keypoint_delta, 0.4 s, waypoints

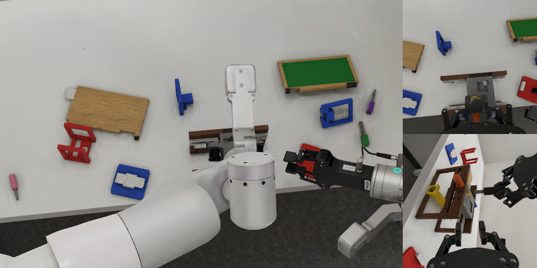R 163 935 336, -90 29 32, -22 -94 25, 27. L 53 891 357, -4 81 58, 100 0 8, 17. Camera 1060, 0 92 39, 100 0 0

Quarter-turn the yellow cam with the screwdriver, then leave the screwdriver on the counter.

R497484518505522458507533501 L500500500483500498517500501
